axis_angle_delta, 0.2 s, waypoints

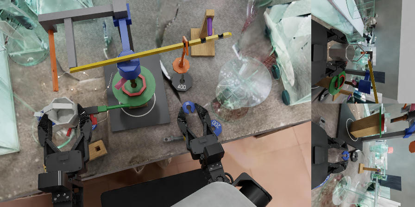R 376 -134 31, 96 4 -28, 4 -100 0, 40. L 404 197 252, 99 -8 -12, -8 -100 -1, 64. Camera 200 16 977, 22 -5 -97, -23 -97 0

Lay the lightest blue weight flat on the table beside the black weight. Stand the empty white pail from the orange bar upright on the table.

right position: 1.2 0.7 -2.2; rotation: -0.02 -0.03 -1.00 1.6; gripper: 0.0
left position: -4.0 0.3 -5.8; rotation: 0.27 0.96 -0.10 1.4; gripper: 2.3
